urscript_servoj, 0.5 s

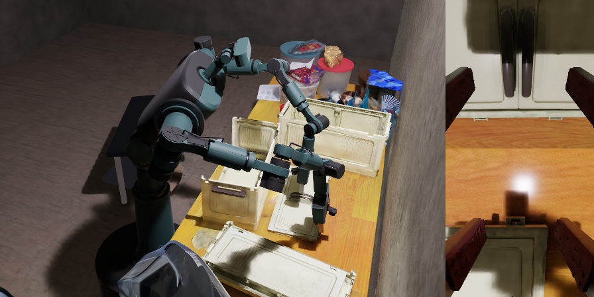R joints 19 97 145 37 -87 49 64, 755 -135 70, 16 -3 -99, -19 -98 0, 48. L joints -51 105 62 -53 32 -53 -30, 687 77 84, 0 1 -100, 19 98 1, 63. Base. Head 0 75. Camera 519 -1414 1272, -9 82 -56, 99 11 0
servoj([0.3375, 1.6879, 2.5237, 0.6516, -1.5221, 0.8619, 1.1178]) # right
rq_move(113) # right
servoj([-0.8838, 1.8363, 1.0824, -0.9325, 0.5645, -0.9185, -0.5322]) # left
rq_move(69) # left
set_base([0.000, 0.000, 0.0000])
set_head([-0.0001, 1.3083])

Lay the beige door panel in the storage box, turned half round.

servoj([0.2068, 1.7492, 2.5276, 0.4762, -1.5350, 0.8193, 1.0481]) # right
servoj([-0.7451, 1.8656, 1.1397, -0.8007, 0.5559, -0.9000, -0.4937]) # left
rq_move(70) # left
set_base([0.000, 0.000, -0.0005])
